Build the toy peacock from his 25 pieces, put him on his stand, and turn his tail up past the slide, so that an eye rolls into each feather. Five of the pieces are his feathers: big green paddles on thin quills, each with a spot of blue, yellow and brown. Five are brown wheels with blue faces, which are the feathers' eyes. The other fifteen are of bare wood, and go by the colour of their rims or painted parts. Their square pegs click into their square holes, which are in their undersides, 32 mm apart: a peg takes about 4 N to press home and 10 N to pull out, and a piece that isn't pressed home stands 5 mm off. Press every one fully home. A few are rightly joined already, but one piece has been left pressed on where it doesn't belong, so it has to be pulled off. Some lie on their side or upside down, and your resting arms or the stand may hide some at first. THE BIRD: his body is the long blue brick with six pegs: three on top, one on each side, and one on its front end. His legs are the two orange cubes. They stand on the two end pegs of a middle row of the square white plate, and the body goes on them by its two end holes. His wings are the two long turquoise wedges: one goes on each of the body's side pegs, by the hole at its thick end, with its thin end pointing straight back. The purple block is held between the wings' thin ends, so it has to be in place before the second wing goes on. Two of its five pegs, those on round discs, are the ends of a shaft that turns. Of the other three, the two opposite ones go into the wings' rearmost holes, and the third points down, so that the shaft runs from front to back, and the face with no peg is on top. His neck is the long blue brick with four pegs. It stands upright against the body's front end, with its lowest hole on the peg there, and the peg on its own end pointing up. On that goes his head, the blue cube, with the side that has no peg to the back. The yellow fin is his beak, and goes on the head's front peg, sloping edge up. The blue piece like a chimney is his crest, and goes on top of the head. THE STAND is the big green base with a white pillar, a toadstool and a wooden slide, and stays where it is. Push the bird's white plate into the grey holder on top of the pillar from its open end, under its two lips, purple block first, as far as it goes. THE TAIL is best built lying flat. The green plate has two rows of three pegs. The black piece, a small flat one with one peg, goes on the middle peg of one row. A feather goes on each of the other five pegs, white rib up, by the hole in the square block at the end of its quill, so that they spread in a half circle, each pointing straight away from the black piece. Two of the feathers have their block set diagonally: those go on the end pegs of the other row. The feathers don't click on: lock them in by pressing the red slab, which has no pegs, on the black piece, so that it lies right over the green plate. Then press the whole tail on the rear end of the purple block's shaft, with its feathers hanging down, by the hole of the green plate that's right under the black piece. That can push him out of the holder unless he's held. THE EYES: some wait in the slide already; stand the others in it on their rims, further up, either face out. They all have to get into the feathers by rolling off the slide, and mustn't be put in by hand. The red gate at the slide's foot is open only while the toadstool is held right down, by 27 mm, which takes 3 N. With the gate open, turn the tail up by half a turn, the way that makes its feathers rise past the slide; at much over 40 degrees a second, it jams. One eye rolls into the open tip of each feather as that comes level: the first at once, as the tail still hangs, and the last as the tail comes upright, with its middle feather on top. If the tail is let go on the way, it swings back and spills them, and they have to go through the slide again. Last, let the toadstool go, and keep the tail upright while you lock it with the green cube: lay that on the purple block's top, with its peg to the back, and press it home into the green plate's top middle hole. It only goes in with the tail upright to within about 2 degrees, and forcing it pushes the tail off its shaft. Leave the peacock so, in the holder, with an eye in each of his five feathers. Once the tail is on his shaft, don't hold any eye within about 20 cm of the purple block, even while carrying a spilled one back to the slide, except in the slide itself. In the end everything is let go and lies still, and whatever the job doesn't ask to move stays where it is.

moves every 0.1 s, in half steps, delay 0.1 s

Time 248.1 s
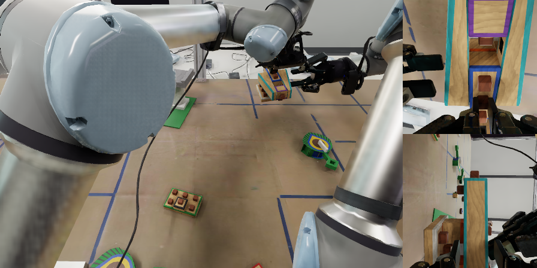C542 R571590420401515492485401496043 L559587427512585551401515498013

R510500502
R510500502
R510500502
R510500502
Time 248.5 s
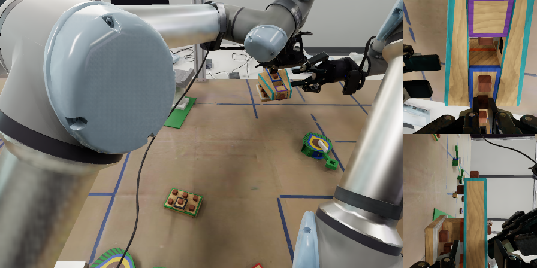C542 R572590420401515492485401496043 L559587427512585551401515498013

R512500502
R512500502
R512500502
R510500502
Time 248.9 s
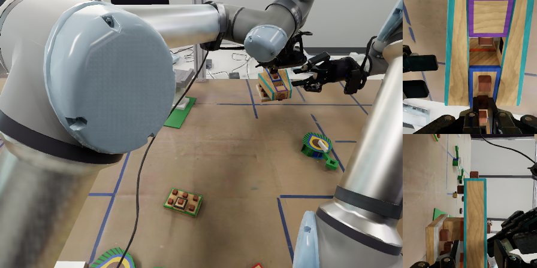C542 R573590420401515492485401496043 L559587427512585551401515498013

R508500502
R506502502
R504502502
hold
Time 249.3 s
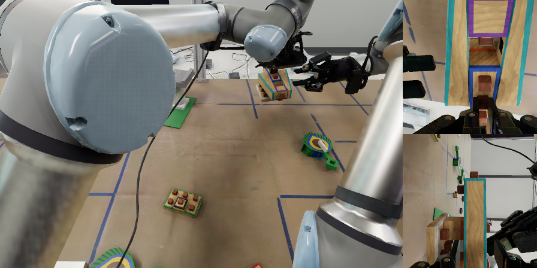C542 R573590420401515492485401495043 L559587427512585551401515498013

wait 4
L472496530
L395482605500498504490
L286462696498498508490
L300464682500498508490
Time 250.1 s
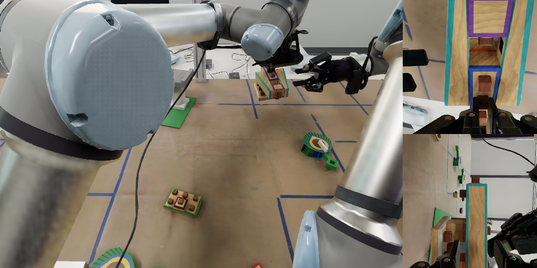C542 R574590420401515492485401495043 L548586438510586551401514497013

L340468644500498506490
L272458677500498510490
L319468634500498508490
L228454679500498510490
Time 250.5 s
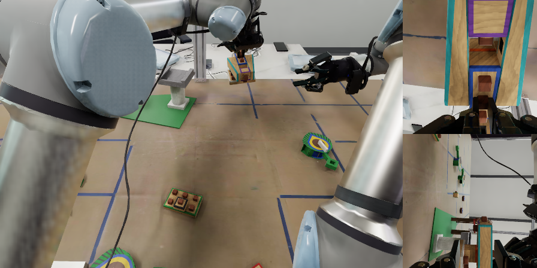C542 R574590420401515492485401495043 L527582455507586551401511497013

L282462638500498508490
L238456647500498510490
L303466606500498506490
L321470590500498506490
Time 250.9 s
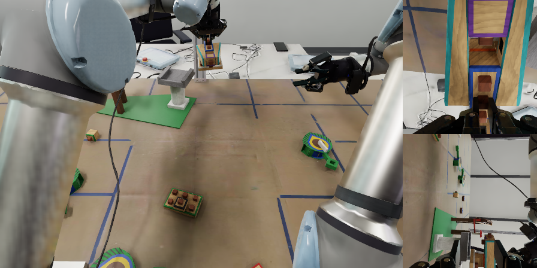C542 R574590420401515492485401495043 L498577473504586551400507496013

L379478557
L422486535
L456490518
L480494510
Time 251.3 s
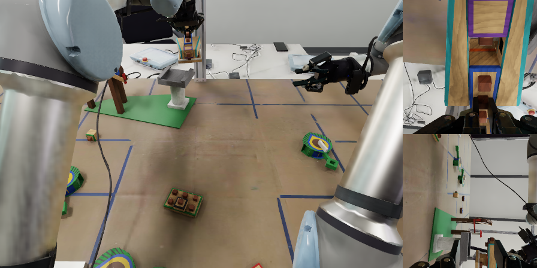C542 R574590420401515492485401495043 L484575480502586551400505495013

L490496504
L496496502
hold
hold
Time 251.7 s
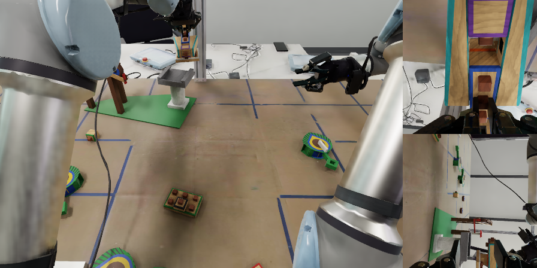C542 R574590420401515492485401495043 L483575481502586551400505495013

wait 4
R498502504
R492510518500500494500
R482520538500500488500
R469532564500498480500
R455540593502500472500
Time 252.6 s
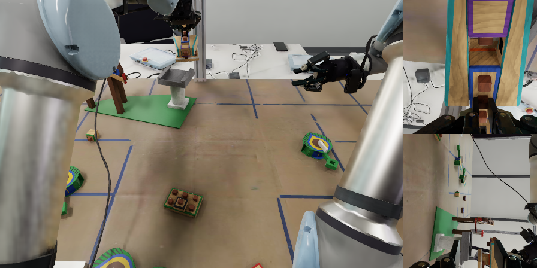C542 R572591423402518492482402495043 L483574480502586551400505495013

R439544619504500468500
R422542641506502464500
R406534661508504464500
R386522673512508464500
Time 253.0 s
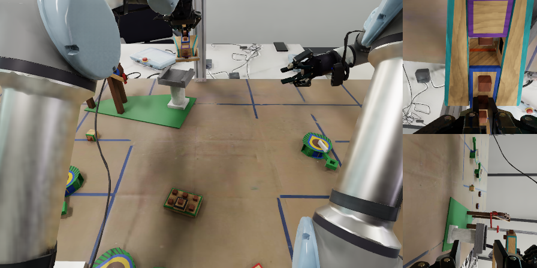C542 R565597437405532492469405494043 L483574480502586551400505495013

R370506681514510466500
R354488680518512472500
R340470672518514476500
R332454658520514482500
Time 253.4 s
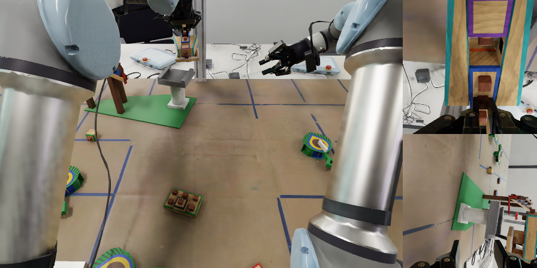C542 R549597459411545498455411490043 L483574480502586551400505495013

R332444640520512488500
R337438618518512494500
R351438594516510498500
R375446571514508500500
